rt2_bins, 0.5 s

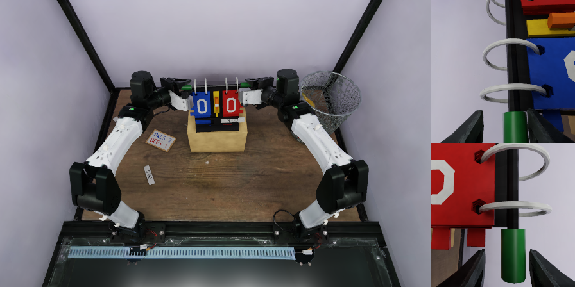R 456 -109 326, 75 58 -33, 39 2 92, 36. L 444 109 339, 65 -73 -23, -34 -1 -94, 35. Camera -172 3 959, 52 1 -86, 0 -100 -1

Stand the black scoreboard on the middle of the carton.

0 127 130 128 128 128 128 156 127 127 128 127 128 127 158
